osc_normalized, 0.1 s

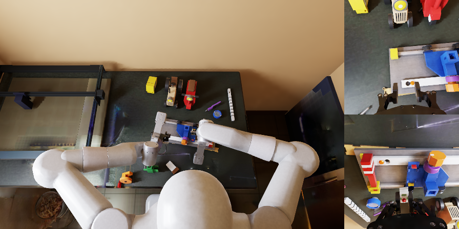R 431 -84 106, 30 -2 -95, 11 99 2, 13. L 432 105 110, 63 -14 -77, -21 -98 1, 31. Camera 36 52 1191, 42 0 -91, 0 -100 0

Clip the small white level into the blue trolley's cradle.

[0.013, 0.031, -0.028, -0.007, 0.019, -0.015, 1.00, 0.002, 0.001, 0.001, 0.000, 0.000, 0.000, 0.11]
